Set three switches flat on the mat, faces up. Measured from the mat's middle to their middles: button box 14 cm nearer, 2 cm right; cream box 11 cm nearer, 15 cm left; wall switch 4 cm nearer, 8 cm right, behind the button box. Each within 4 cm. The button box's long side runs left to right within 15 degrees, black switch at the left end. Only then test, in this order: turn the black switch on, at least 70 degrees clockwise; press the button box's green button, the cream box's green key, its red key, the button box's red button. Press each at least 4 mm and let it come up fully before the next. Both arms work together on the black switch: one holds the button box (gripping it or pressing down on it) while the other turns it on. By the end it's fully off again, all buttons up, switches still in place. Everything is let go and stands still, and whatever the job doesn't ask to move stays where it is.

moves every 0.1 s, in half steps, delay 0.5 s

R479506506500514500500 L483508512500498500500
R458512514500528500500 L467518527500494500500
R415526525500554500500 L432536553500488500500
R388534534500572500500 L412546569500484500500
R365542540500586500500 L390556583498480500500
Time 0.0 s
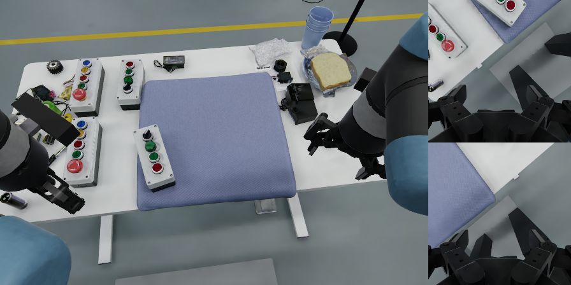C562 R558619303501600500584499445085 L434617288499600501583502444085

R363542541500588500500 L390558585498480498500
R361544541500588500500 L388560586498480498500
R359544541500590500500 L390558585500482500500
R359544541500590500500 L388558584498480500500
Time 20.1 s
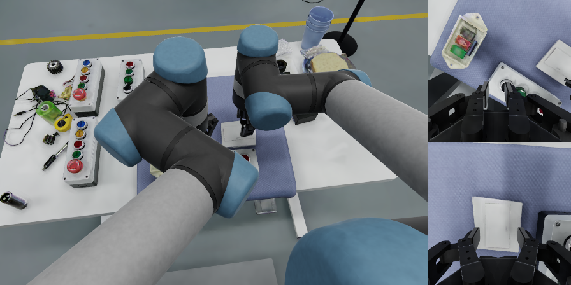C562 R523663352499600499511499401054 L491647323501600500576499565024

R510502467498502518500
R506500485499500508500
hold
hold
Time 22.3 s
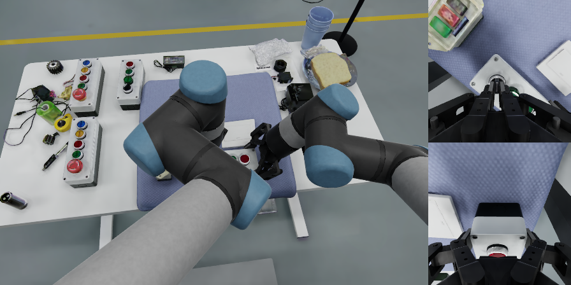C562 R525669325451587495510500401068 L496658322500600500568500573006

R502500500500500500495
R502500500500500500486 L500498498500500500489
R500500500500500500487 L500498498500500500486
L500498498500500500488
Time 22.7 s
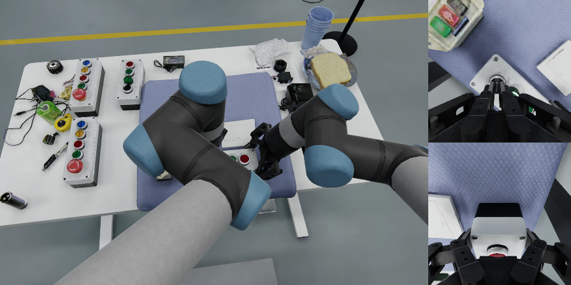C562 R525669325451587495510500400073 L496658322500600500568500573007

hold
hold
hold
hold
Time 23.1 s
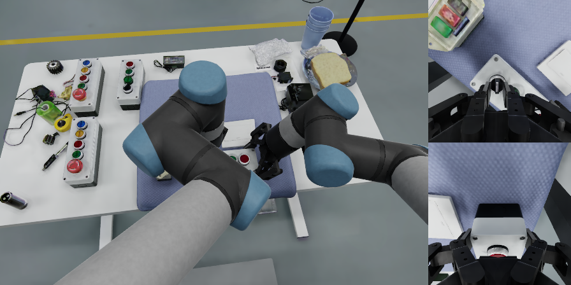C562 R525669325451587495510500401068 L496658322500600500568500573007

L500500500500514500493
L500500500500528500493
L500500500500558500493
L500500500500578500494
L500500500500596500494
L500500500500598500494
L500500500500600500494
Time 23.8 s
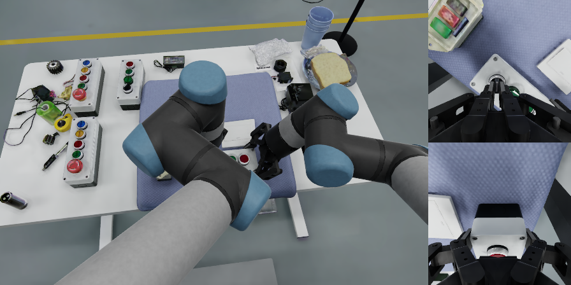C562 R525669325451587495510500401068 L496658322500600500571500570007

L500500500500602500494
L500498500500598500494
L500498502500592500494
L500500502500568500494
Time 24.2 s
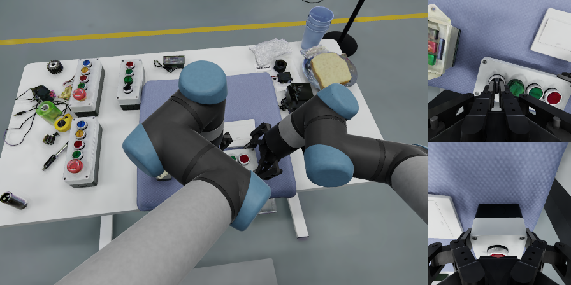C562 R525669325451587495510500401068 L496658322500600500598500519006

L500500502500548500494
L500500500500522500494
L500500500500508500494
hold
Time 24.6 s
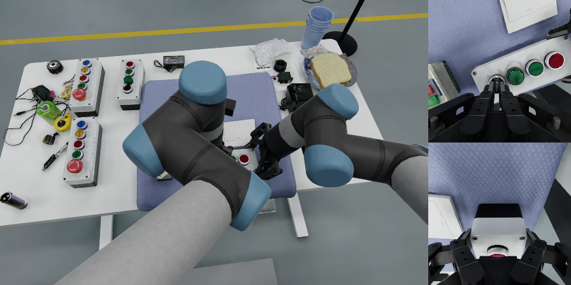C562 R525669325451587495510500401068 L496658322499600500591501458006

hold
R500500500500500500517 L500500502500500500517
R500498500500500500517 L500498502500500500517
R500488500500500500517 L500484502500500500517
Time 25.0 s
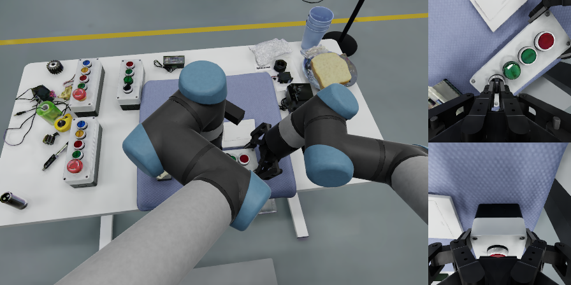C562 R525669325451587495510500401068 L496658322500600500580500440006

R500478500500500500505 L500470500500500500505
R500450502 L478456500488484503477
R498428504 L454452499477468506477
R458436532 L415470501459438510479
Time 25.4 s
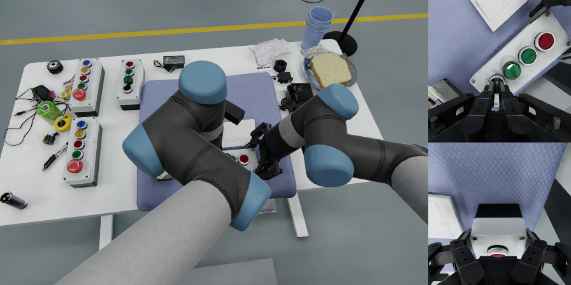C562 R525669325451587495510500401074 L496658322499600500580500440012

R421464556500498502500 L392494498446422514495
R417490557 L381510499440412516500
R439498542 L386510498442416516500
R472502519 L424520500461444510500
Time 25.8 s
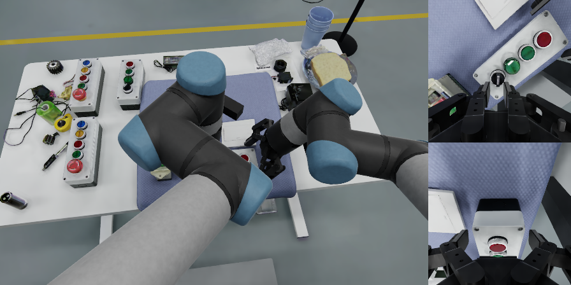C562 R525664326451587495510500400085 L494653322498600495583499445013

R485502508 L458530501479468506499
L490524503494492501499
L496512504
L500504502
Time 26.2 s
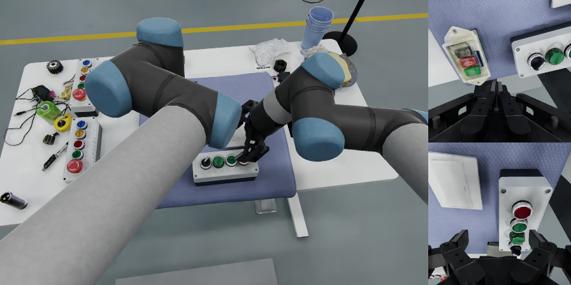C562 R512657335450587495511500401085 L472651321502591458600497498001

L500504502
hold
hold
hold
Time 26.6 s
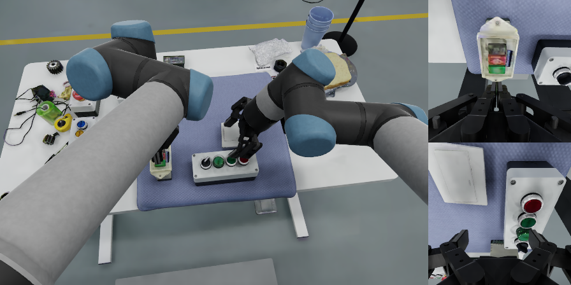C562 R511657336450587495511500401085 L467654321506586450599500511001

hold
hold
hold
R498514502
R496528504500498500500
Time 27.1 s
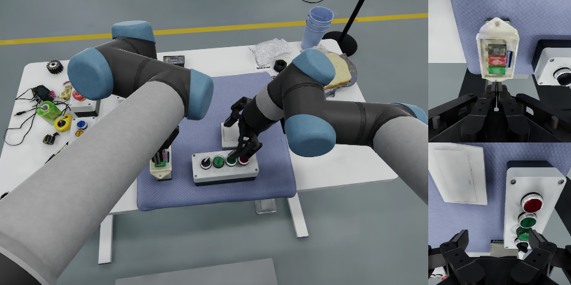C562 R511657336450587495511500401085 L467655321506586450599500511001

R496538502
R498540500
R500526498
R500512498
R500502496
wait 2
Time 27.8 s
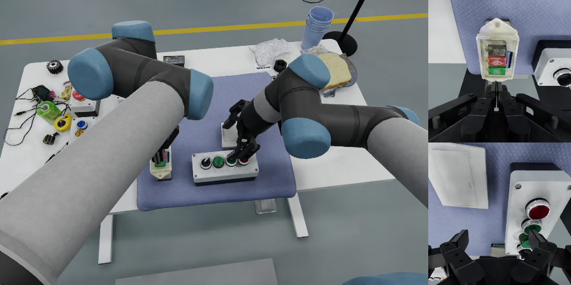C562 R510663337450586494512500401085 L467655321506586450599500511001

hold
R500486498
R500470500
R520462502
R540464506
R549478507 L500516504
R543490509 L499530506502498500499
